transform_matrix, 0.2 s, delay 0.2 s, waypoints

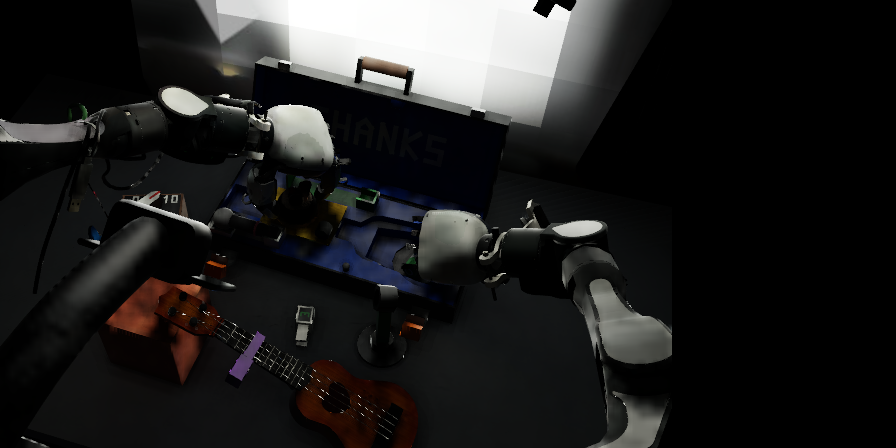R 554 -156 22, 3 0 -100, 7 100 0, 23, tips -48 -95 65, -48 -46 70, -30 -74 2, -42 -74 -12, -52 -71 -29. L 560 86 65, -9 -8 -99, 67 -74 0, 52, tips 9 -108 79, 10 -31 81, 18 -73 14, 36 -72 6, 55 -70 -2. Camera -148 -204 938, 60 20 -77, 31 -95 0
right matrix: -0.997 0.070 0.031 0.554 0.070 0.998 0.000 -0.156 -0.031 0.002 -1.000 0.022; gripper: 0.023; thumb: -0.048 -0.095 0.065; index: -0.048 -0.046 0.070; middle: -0.030 -0.074 0.002; ring: -0.042 -0.074 -0.012; little: -0.052 -0.071 -0.029
left matrix: 0.737 0.670 -0.091 0.560 0.665 -0.742 -0.078 0.086 -0.120 -0.003 -0.993 0.065; gripper: 0.052; thumb: 0.009 -0.108 0.079; index: 0.010 -0.031 0.081; middle: 0.018 -0.073 0.014; ring: 0.036 -0.072 0.006; little: 0.055 -0.070 -0.002

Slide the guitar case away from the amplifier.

right matrix: -0.997 0.078 0.028 0.554 0.078 0.997 -0.003 -0.157 -0.028 -0.001 -1.000 0.021; gripper: 0.001; thumb: -0.048 -0.092 0.064; index: -0.048 -0.049 0.069
left matrix: 0.736 0.672 -0.082 0.560 0.667 -0.740 -0.081 0.087 -0.115 0.006 -0.993 0.071; gripper: 0.029
